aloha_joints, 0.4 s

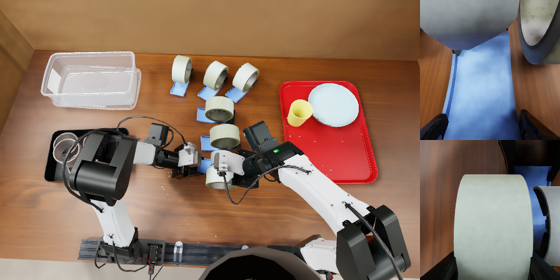R joints 29 85 52 -41 -25 -57, 224 -38 116, 1 50 -86, 100 -1 0, 48. L joints -8 114 42 -3 55 72, 279 63 16, 2 -84 -55, -100 -3 0, 54. Camera 0 13 908, 39 2 -92, 5 -100 0
[-0.137, 1.985, 0.737, -0.057, 0.957, 1.257, 0.58, 0.505, 1.480, 0.914, -0.707, -0.440, -0.987, 0.51]

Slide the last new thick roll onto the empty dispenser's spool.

[-0.137, 1.985, 0.737, -0.057, 0.957, 1.257, 0.15, 0.503, 1.507, 0.954, -0.719, -0.436, -0.998, 0.04]
